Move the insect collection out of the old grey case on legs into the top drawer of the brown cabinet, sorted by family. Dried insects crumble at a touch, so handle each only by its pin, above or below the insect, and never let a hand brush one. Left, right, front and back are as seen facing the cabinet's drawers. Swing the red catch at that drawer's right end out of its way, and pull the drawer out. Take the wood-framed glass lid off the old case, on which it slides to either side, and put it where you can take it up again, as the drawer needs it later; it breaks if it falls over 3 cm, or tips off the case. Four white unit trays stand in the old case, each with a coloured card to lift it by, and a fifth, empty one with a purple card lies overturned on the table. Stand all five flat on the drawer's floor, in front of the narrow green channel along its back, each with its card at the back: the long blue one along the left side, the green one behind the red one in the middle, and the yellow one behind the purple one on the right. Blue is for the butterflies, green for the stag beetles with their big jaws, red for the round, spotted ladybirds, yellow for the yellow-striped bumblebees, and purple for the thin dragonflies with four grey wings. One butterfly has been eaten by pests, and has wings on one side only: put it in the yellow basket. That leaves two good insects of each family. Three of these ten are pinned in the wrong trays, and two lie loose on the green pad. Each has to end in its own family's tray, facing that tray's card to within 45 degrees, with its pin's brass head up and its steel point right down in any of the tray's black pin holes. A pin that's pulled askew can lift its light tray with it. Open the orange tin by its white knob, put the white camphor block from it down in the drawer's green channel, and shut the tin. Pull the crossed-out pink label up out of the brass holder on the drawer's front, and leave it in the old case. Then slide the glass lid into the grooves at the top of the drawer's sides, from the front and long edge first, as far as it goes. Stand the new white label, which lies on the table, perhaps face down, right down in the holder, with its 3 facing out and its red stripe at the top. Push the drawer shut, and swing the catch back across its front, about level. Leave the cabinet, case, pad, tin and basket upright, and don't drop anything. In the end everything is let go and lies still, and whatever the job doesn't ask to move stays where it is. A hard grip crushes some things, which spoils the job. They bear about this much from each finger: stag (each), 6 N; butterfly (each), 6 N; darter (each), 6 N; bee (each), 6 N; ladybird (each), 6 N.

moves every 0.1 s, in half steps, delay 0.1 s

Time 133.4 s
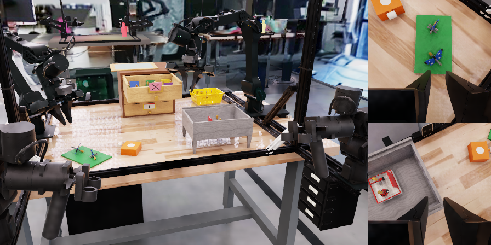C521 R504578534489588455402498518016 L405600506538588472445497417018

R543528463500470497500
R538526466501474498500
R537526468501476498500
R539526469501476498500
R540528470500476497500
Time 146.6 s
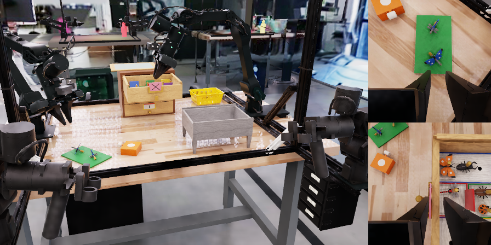C521 R472570559455588486471501596016 L405600506538588472445497417018

R504500491
R501500496
hold
hold
hold
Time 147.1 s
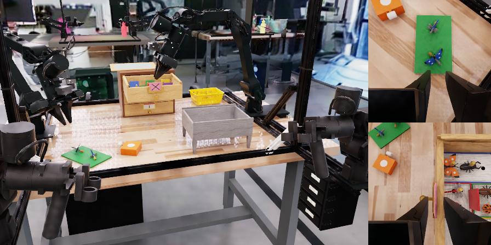C521 R472570558455588486472501596016 L405600506538588472445497417018

R500510500
R499518502
R497520500
R499514502
R500512500
R500510500
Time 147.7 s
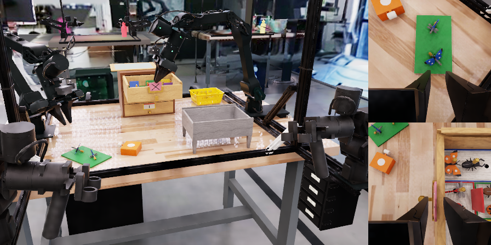C521 R472574558455588486472501596016 L405600506538588472445497417018

R500510500
R500510500
R500510500
R500508500
R500504500500500500484
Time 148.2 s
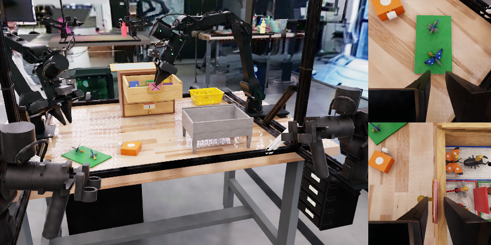C521 R472577558455588486472501596016 L405600506538588472445497417018

R500500500500500500484
R500500500500500500493
hold
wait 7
R500480500
R500460500
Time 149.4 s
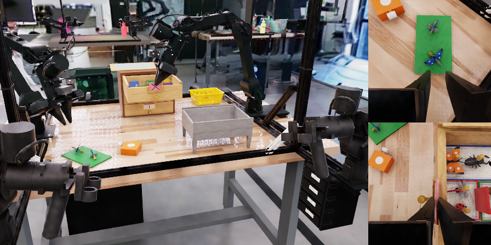C521 R472576558455588486472501596002 L405600506538588472445497417018

R525468484
R550488468496500499500
R551500466
R547512468497502498500
R552522464497502498500
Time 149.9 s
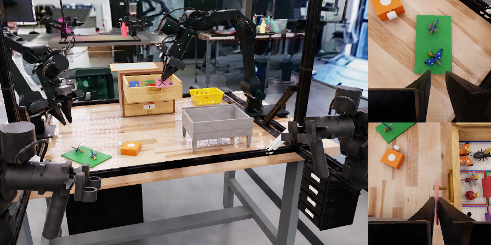C521 R480572553455588484472503596002 L405600506538588472445497417018

R557530461495502496500
R538520473
R538520476496500499500
R549524469
R557530461494500498500
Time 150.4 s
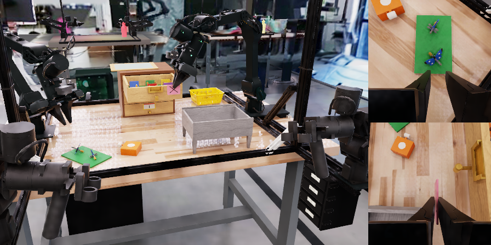C521 R492577545457588482473506596002 L405600506538588472445497417018

R539520475
R538520476497502498500
R549524469496502499500
R559530462
R539520475496500499500
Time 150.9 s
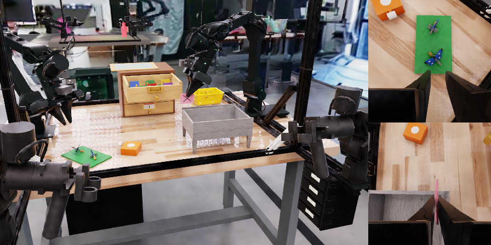C521 R504583537457588480474510596002 L405600506538588472445497417018

R539520475496500499500
R547524471494502498500
R559532462
R538520476496500499500
R525526484
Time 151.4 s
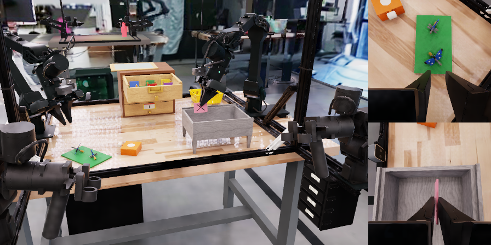C521 R516589530458588477475513596002 L405600506538588472445497417018

R520534487
R522538487498500499500
R513522492
R504522498
R501522498
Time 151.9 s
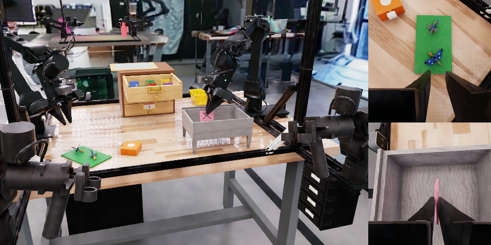C521 R520596527458587475475515596002 L405600506538588472445497417018

R500524500
R501518498
R498514499
R500514500
R500514500
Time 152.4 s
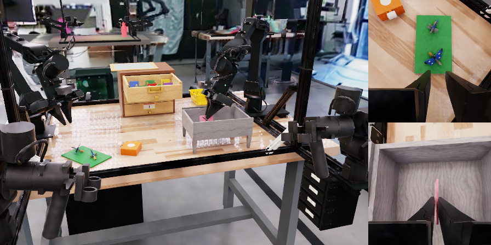C521 R520600527458587475475515596002 L405600506538588472445497417018

R500512500
R500512500
R502508501
R502506501
hold
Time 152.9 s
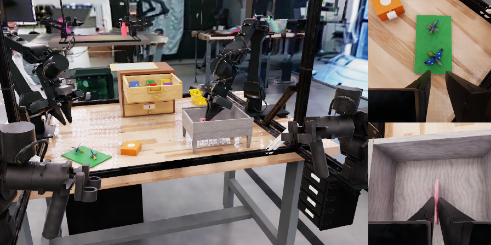C521 R520602527458587475474515596002 L405600506538588472445497417018

hold
hold
R500502500500500500518 L525488517500490497500
R500502500500500500518 L550478530500482497500
R500500500500500500514 L559472538501478498500
L537482523500486500500
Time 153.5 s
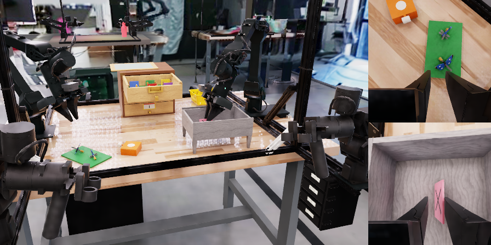C521 R520603527458587475474515596017 L411597511541588475452498412018

L536482525501486498500
L546478532501482498500
L557472541500478497500
L537482528498486499500
R499474502 L537484528498486499500
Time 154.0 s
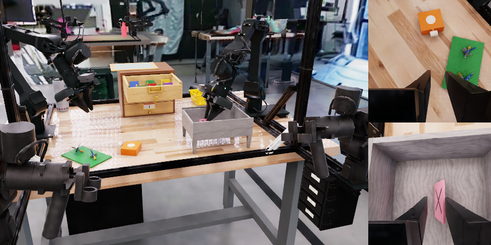C521 R520603527458587475474515596018 L422592519546587482466499406018

R500448503 L546480535500482500500
R500432500 L557474544500478497500
R500458500 L538482526500486497500
R500486500 L537484528500486500500
L543482536500484500500
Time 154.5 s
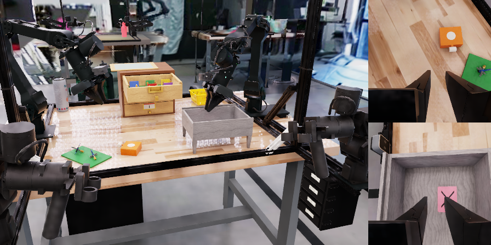C521 R520593527458587475475515596018 L433587526549586488478498402018

L556476545500480497500
L535486529500486497500
L535486529498486499500
L544480538498484499500
L554472548500480497500
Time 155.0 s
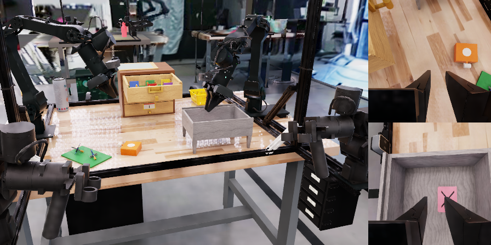C521 R520593527458587475475515596018 L443583535551586494492498400018

L534484528501488498500
L531486531501488498500
L540482543498484499500
L550476553498480496500
L531486531498488499500
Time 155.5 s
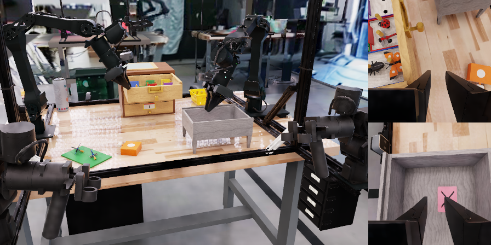C521 R520593527458587475475515596018 L455577547553585502508498400018

L529492535500488500500
L535492549500486500500
L539490557500484497500
L528492539500488497500
L523500530500492500500
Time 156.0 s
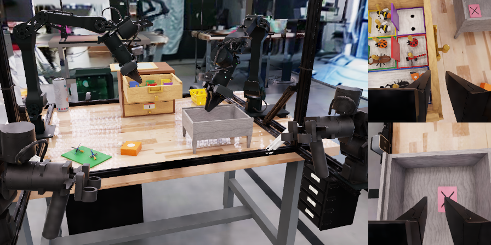C521 R520593527458587475475515596018 L462575556554584508518498402018

L520502530500492500500
L519502532500492500500
L513504525
L511504521500496500500
L509502517
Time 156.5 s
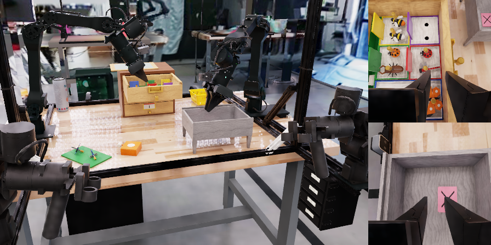C521 R520593527458587475475515596018 L467576564553584511524498403018

L509500512500496500500
L506502509
L506502509
L506502509499498502500
L506500509
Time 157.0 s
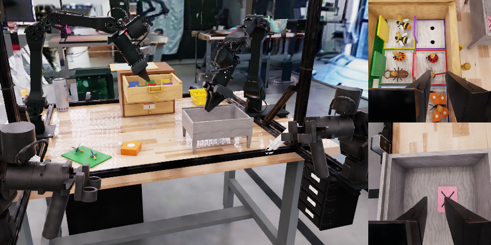C521 R520593527458587475475515596018 L468576566553584512526498403018

L504500508
L502502504
hold
hold
hold
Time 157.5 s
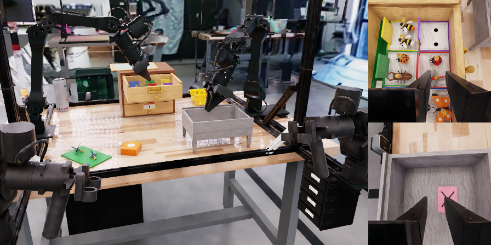C521 R520593527458587475475515596018 L469576568552584512527498404018

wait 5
L500510500
L499520502500498500500
L499524502
L500514500
L498512499
L500510500
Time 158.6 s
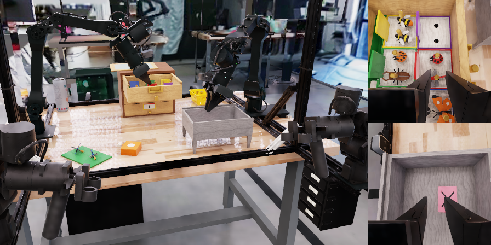C521 R520593527458587475475515596018 L469580568552584512527498404018

L499510502
L500510500
L500512500
L500510500
L500506500500500500489
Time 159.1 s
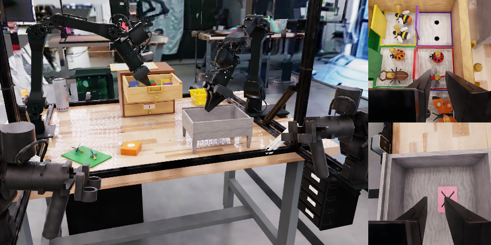C521 R520593527458587475475515596018 L469583568552584512527498404018

L498502499500500500489
L498500499500500500495
hold
hold
hold
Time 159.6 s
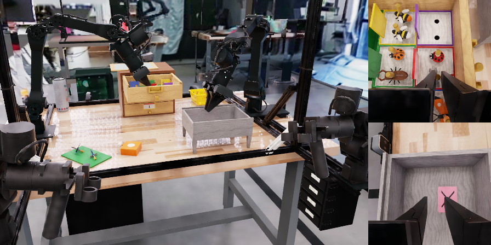C521 R520593527458587475475515596018 L469583568552584512527498404007

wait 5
L502490501
L500478503
L500462500
L498454499
L512448501501502498500
L522448504
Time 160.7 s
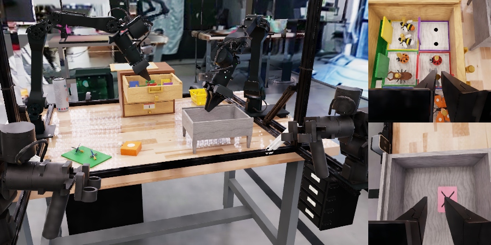C521 R520593527458587475475515596018 L469575568553584512527498404007

L546466512502508497500
L563486516504514495500
L555500514504512495500
L556498512504510495500
L559498515504510495500
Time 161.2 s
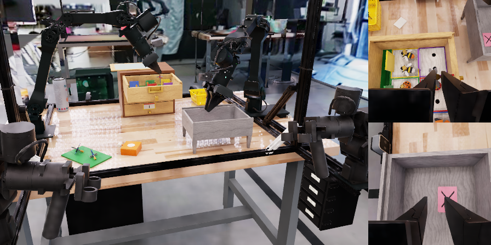C521 R520593527458587475475515596018 L481569571556582510520499402007

L553498513504510498500
L540510510503508500500
L532516507500506503500
L527518508
L515516504500502503500
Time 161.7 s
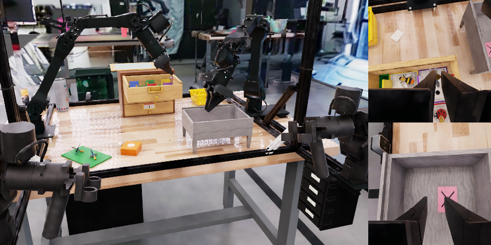C521 R520593527458587475475515596018 L492571573557582508513501401007

L504520501
L502518501499502504500
L501516498
L503510500
L500512500498500503500
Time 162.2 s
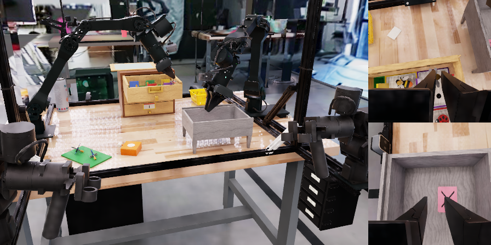C521 R520593527458587475475515596018 L493575573555583507512501401007

L500510500
L501510498
L500510500500500503500
L501504498
hold
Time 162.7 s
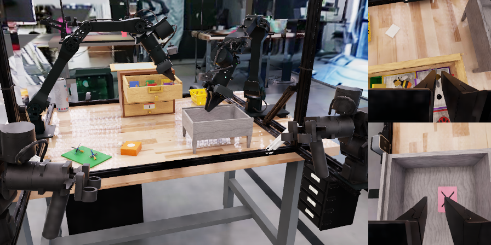C521 R520593527458587475475515596018 L493578573554584506512500401007

hold
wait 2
L500506500
L500512500500498500500
L498510499
hold
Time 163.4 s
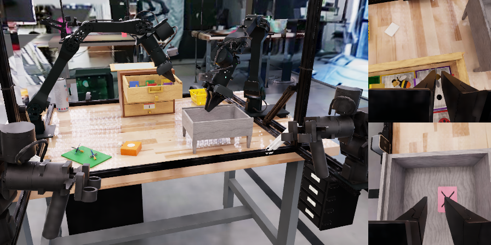C521 R520593527458587475475515596018 L493579573553584506512500401007

L500502500
L500508500
L500508500
L500508497
L501508498
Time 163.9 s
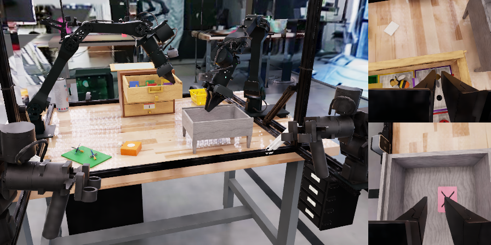C521 R520593527458587475475515596018 L493581573554584507512500401007

L500510500
L500504500
hold
hold
hold
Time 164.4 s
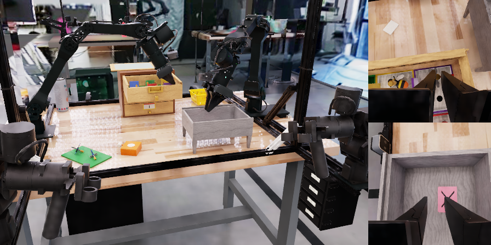C521 R520593527458587475475515596018 L493582573553584507512500401007

L500504497
L500508500
L500506500500500500511
L500502500500500500511
L500502500500500500508
hold
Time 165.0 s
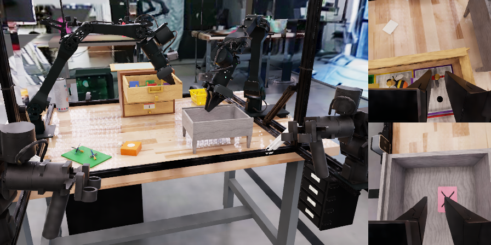C521 R520593527458587475475515596018 L493583573554584507512500401017

hold
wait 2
L494482501
L490460503499498502500
L465468516497494510500
L445484526495488516500
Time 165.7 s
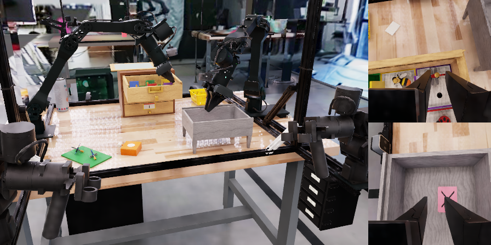C521 R520593527458587475475515596018 L491578574553585507513500401018

L440500530494486518500
L463500519497492510500
L471498515497496508500
L471500515496494509500
L469498517497492508500
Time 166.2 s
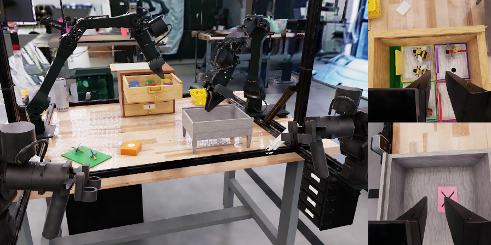C521 R520593527458587475475515596018 L480577580542590508521498402018

L476498512498494506500
L481502508498496506500
L487500508498498506500
L488500506
L489500504500498503500
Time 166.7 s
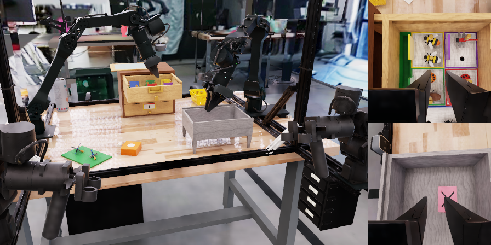C521 R520593527458587475475515596018 L475577582538592507525497403018

L490502503499498504500
L491500506
L491500506498498503500
L494502505
hold
